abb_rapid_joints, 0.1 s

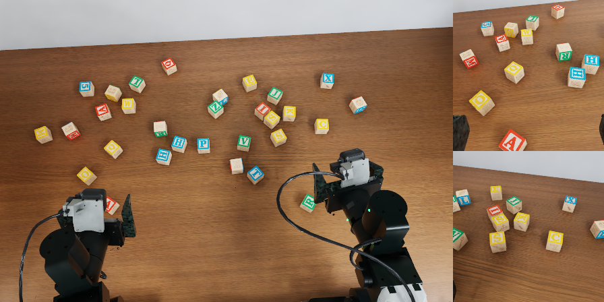R joints 2 41 12 9 -7 -4, 290 -214 183, 93 16 -33, 18 -98 3, 88. L joints 14 23 13 -16 16 10, 244 265 163, 90 -4 -43, -6 -100 -4, 93. Camera 36 15 924, 37 -1 -93, -5 -100 -1
T_ROB_R: MoveAbsJ [2.4,40.8,12.1,9.1,-6.9,-4.4], vmax, fine, tool0;
T_ROB_R: g_MoveTo 87.9;
T_ROB_L: MoveAbsJ [14.3,22.6,12.6,-16.3,15.6,9.9], vmax, fine, tool0;
T_ROB_L: g_MoveTo 93.1;

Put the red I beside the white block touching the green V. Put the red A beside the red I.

T_ROB_R: MoveAbsJ [5.7,58.2,23.0,9.0,-8.0,-9.1], vmax, fine, tool0;
T_ROB_R: g_MoveTo 80.8;
T_ROB_L: MoveAbsJ [16.9,35.8,22.4,-22.6,20.6,21.6], vmax, fine, tool0;
T_ROB_L: g_MoveTo 87.3;
